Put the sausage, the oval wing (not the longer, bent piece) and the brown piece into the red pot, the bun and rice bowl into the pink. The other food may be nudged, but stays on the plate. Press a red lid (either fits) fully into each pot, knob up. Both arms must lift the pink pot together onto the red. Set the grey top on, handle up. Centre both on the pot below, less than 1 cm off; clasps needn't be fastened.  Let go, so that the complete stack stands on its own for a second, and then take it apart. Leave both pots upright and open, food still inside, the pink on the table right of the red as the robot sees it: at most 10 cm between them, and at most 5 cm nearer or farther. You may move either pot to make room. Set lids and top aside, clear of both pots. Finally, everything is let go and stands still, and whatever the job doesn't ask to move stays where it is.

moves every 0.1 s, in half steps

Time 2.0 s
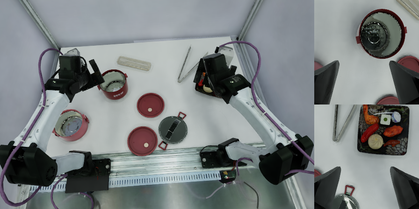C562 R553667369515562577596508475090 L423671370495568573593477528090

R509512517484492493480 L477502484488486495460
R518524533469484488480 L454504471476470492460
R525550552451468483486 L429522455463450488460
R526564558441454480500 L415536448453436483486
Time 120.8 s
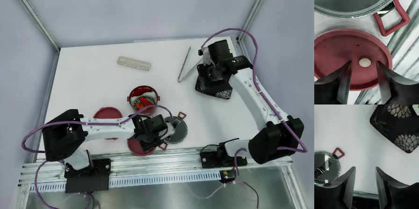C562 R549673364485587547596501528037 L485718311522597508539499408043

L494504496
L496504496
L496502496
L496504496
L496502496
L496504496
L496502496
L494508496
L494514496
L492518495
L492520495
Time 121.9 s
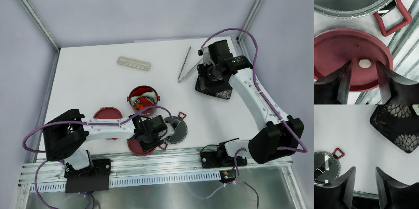C562 R549673364485587547596501528037 L484719311522597508539499408043

L494516496
L496510496
L496510496500500500460
L496510498500500500460
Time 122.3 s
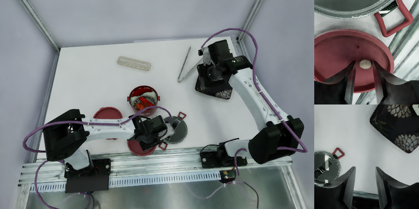C562 R549673364485587547596501528037 L484719311522597508539499408030

L496510496500500502470
L494504494500500502481
L492504493500500502481
L494504494500500502481
L492494493
L492482493
L492462493
L492440493
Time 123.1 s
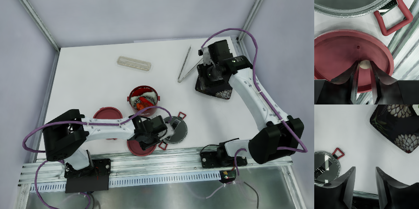C562 R549673364485587547596501528037 L484719310521597508538499408020

L496442496
L502452500
L496432498
L492404495
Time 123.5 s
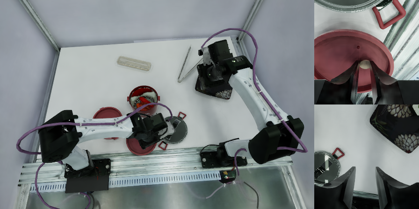C562 R549673364485587547596501528037 L484714310521597508538499408020

L497354508500494500490
L497324518500490498490
L482338557500474502490
L464368592495458508490
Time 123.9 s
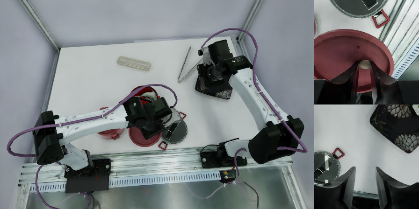C562 R549673364485587547596501528037 L490687317528595512542499409020

L449412631493444514490
L454446647491438515490
L460484650489442513490
L466502650491444511490
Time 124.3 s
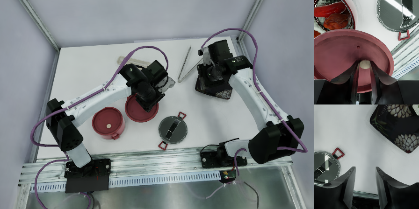C562 R549673364485587547596501528037 L487679342521596516567498426020

L472530624495454508490
L478550599498464506490
L483538551500478504490
L492514530502486500490
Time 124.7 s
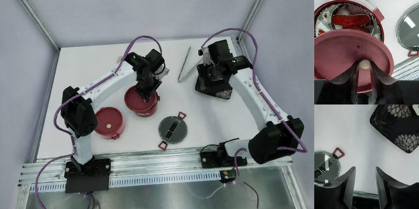C562 R549673364485587547596501528037 L484686356515598515577498436020

L495496516504490500490
L493492512504492500490
L491492511504492500490
L491492511504492500490
L491492511504492500490
L491492511504492500490
L491492511504492500490
L493492510504492500490
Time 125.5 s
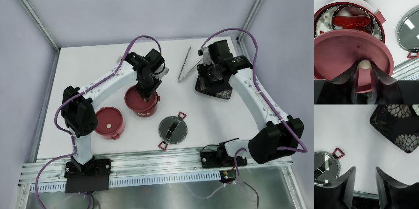C562 R549673364485587547596501528037 L484686356515598515578498438020

L493492510504494500490
L498492506
L498492506
L498492504
L498492504
L498494504
L498492504
L498494504
L498494504
L498494504
L498494504
L498494504
L498494504
L498494504
L498494504
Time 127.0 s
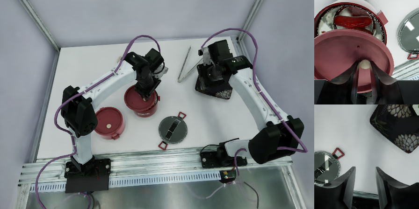C562 R549673364485587547596501528037 L484686357515598516579498439020

L501494508
L505494512500500502490
L505494512
L505502512
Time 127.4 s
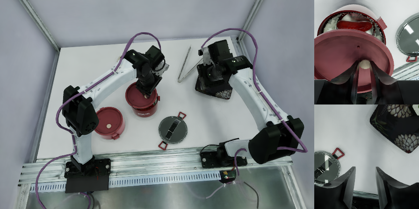C562 R549673364485587547596501528037 L485684360517597519580498440020

L500512506491500507490
L498514502491500507490
L500512502491502507490
L498512500491502507490
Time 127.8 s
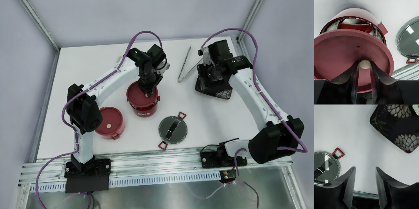C562 R549673364485587547596501528037 L486685362515597518580499440020

L498508500491502507490
L500508502491502507490
L498510502490502507490
L496510500491502507490
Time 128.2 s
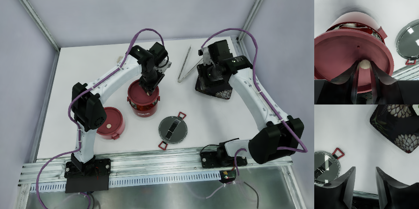C562 R549673364485587547596501528037 L488685364514597517580499440020

L492510495492502505490
L491510489492502505490
L493514488494502506490
L495520490494504506490
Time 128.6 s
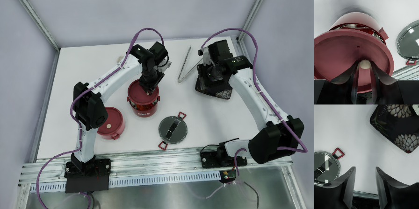C562 R549673364485587547596501528037 L488685364514598516580499441020

L495520490494504504490
L495526490494504504490
L495530490494504504490
L497524492496504504490
L498522494
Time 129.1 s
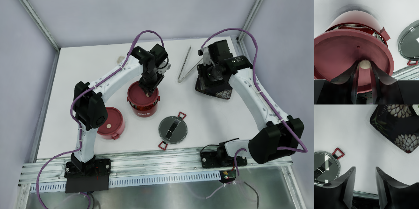C562 R549673364485587547596501528037 L487688364512598515580499441020

L498524494
L499522492
L499522492
L500520494
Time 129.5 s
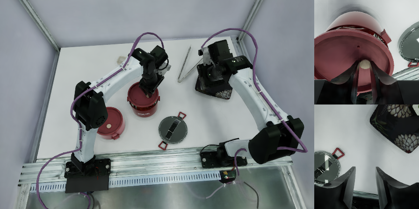C562 R549673364485587547596501528037 L487691364512598515580499441020

L498518494
L499512492
L498506494
L498504494
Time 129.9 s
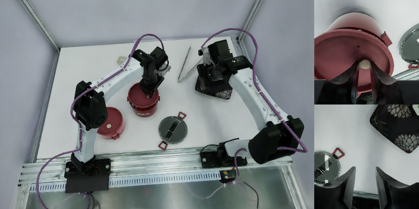C562 R549673364485587547596501528037 L487692364512598515580499441020

L499506492
L497506492
L497506492
L497506492
L497506490
L497506490
L497504492
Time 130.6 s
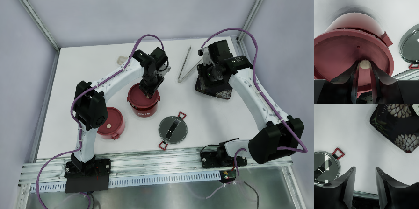C562 R549673364485587547596501528037 L487692364512598514580499441020

L498500494
L498500494
L498500494
L498500494
L498500494
L498500494
L498500494
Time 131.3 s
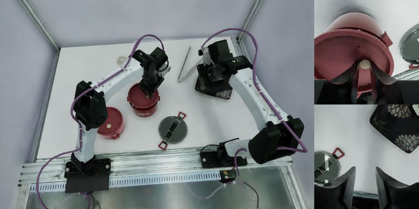C562 R549673364485587547596501528037 L487693364512598514580499440020

L498500494
L498500494
L498500494
L498500494
L500498494
L500498496
L502496496
L500496496
L502498494
L501500492
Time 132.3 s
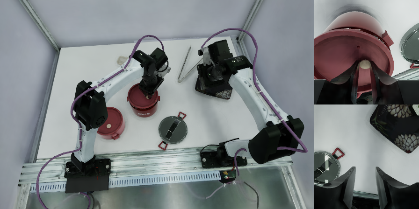C562 R549673364485587547596501528037 L486693363511598514580499440020

L502504494
L502506496
L504506500
L506506500
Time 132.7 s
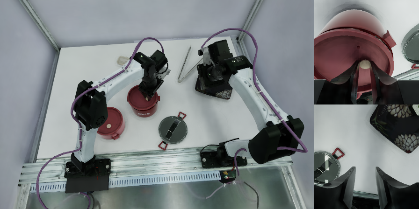C562 R549673364485587547596501528037 L486696362510599512580499440020

L506504502
L506506500
L506510500
L506514500
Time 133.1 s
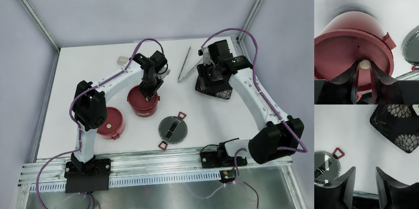C562 R549673364485587547596501528037 L486696363512598514580499440020

L504518500
L502522498
L500524496
L500528494
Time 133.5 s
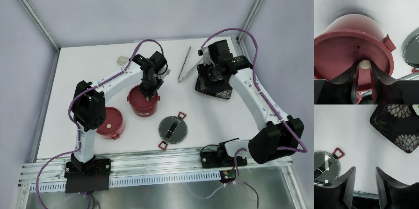C562 R549673364485587547596501528037 L486697363513598515580499440020

L500532494
L500534494
L500500500500500500490
hold
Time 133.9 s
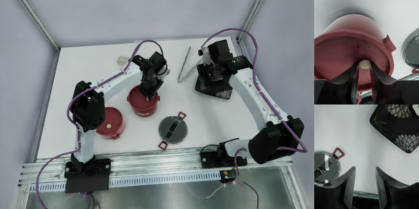C562 R549673364485587547596501528037 L486697363513598516580499440020

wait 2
L502502498500500500515
L502502498500500500515
L500502498500500500514
L500502500
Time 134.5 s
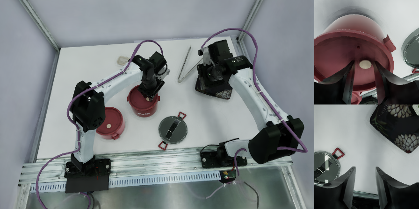C562 R549673364485587547596501528037 L486697363513598516580499440034

hold
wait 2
L502466498
L502432500
R465494490498496504495 L461414483498494496500
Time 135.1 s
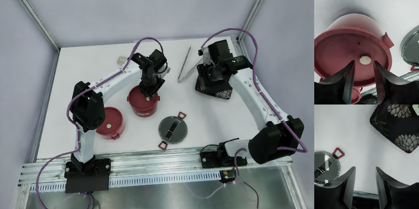C562 R548673364485587547596501529036 L487692364515597518580499440034

R431490481496490506495 L418416467497486492500
R382494468493488512500 L366454435489478489500
R354498462489492513500 L340464430491470481500
R340512460485502515500 L344480432496464474500
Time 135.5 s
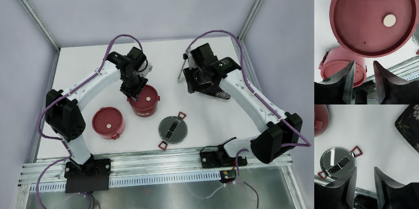C562 R533672359476587543592506538032 L469686356514598516586496448034

R338520463483510515500 L362492441500462468500
R340524468483520515500 L373506448502460466500
R337522473485526517500 L375514452502456464500
R333522477489530517500 L375520452504450464500
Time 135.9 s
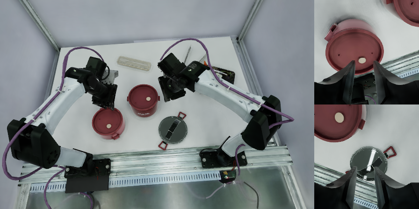C562 R504678349471590532591516538032 L440686344522595521596483476034

R333524477489534517500 L375522452508446466500
R331528477489538517500 L396526459510450471500
R331530477489542517500 L416530468510458477500
R333536477489544515500 L461522487507478482500
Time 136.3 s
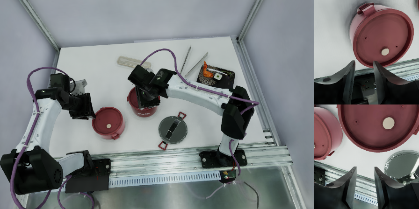C562 R478683342469590529594524526032 L420691335523592531596474507034

R333540477491544515500 L490512501507494486500
R355542483493538512500 L511500511507504488500
R375542486495534510500 L515496511507506490500
R426528497498526506500 L513498509505504492500
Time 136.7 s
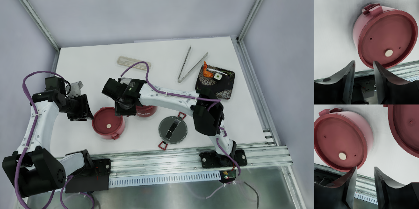C562 R457690337468590529595530513032 L419692335524591533595472509034

R465512508500520504500 L514498507503504492500
R493502514502514500500 L512498507503504492500
R499496516504510500500 L512498507503504492500
R499496516504506498500 L512498507503504492500
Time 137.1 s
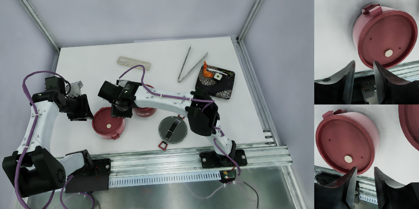C562 R452692336468590529595531507032 L419692336524591533595472509034

R499496516504506498500 L512498505503502492500
R499496516504504498500 L512498505503502492500
R501500514504504498500 L510500505502502494500
R501502514504504498500 L510500505502502494500
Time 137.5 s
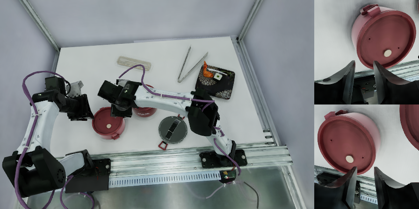C562 R452691336467590530594532507032 L419692336525591533595471508034

R501502514502504496500 L508500505
R501502514502504496500 L508500505
R501502514504504496500 L508500503
R503504512502504496500 L508500503
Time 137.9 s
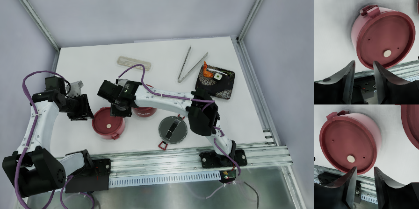C562 R452690336467589530594533507032 L419692336526591534595470508034

R505506512502504496500 L508500503
R505506512502504496500 L508500503
R505508512502504496500 L508500503
R505506512502504496500 L506502502
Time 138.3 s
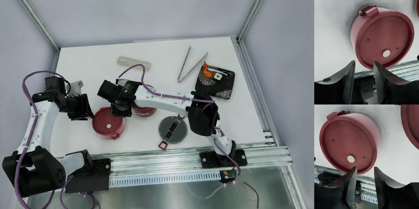C562 R452690336467589530594533507032 L420691336526590534595469507034

R505506512502504496500 L504502502
R505508512502504496500
R505508510502504496500
R505506510502504496500
R505508512502504496500
R505508512502504496500
R505508512502504496500
R505506510502504496500
R507524512502504496500 L498518500
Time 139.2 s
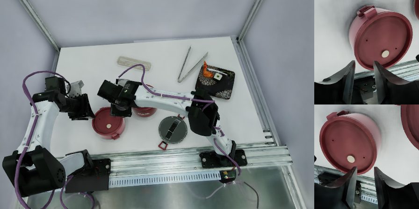C562 R452690336467589530594533507032 L420692336528590534595468507034

R507542514502504496500 L494534502
R507556512502504496500 L494532502
R505560510 L494518504
R501552512 L493516510
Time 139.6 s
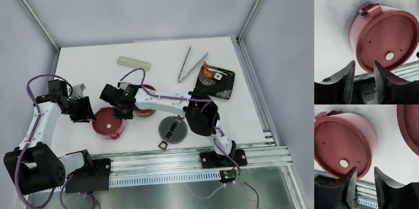C562 R453697336468590530595531506032 L420697336528590532594468507034

R497546512 L495526508
R497542512 L496536504
R497538512 L496534506
R499540512 L493528510
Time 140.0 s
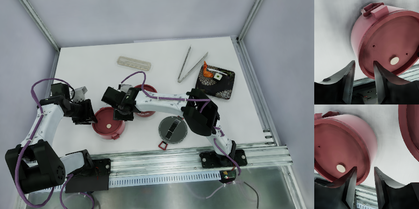C562 R452701336467590530594532507032 L420702335529590532594468507034

R501544510 L493524512
R503548510 L495522510
R503550508500502494500 L495522508
R503536508500502494500 L495522508
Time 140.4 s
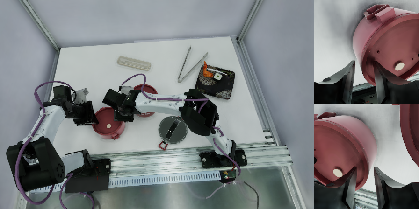C562 R452705337467589530594533507032 L420706336529590533594468506034

R504522506 L495522508
R504512504 L494512506
R504506502 L492504501
R504506504502502496468 L490504497496498506466
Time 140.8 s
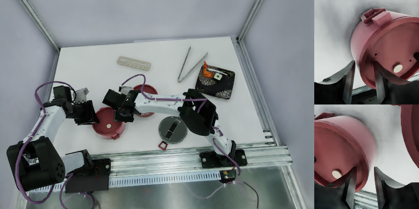C562 R452705337467589530594533506026 L421706337531589535594466505030

R506506506502504496468 L490504497496498506466
R506508506502504496480 L490508495496498506475
R496512504500502500492 L497508490494500504486
R494512502500500500492 L499510488492498501489
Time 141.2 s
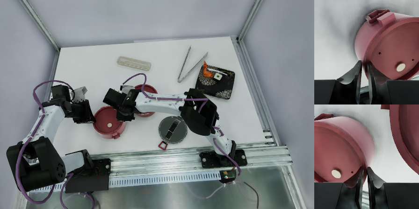C562 R453705338469590532595531505009 L419705338529589537594467506012

R494512500500500500492 L499510488492498501489
R494512500 L499508488492498501489
R494482500 L499480488492498501490
R494454500 L499450488492498501490
R494416500 L499412488492498501490
R494386502 L499382492
R498368502 L505366490
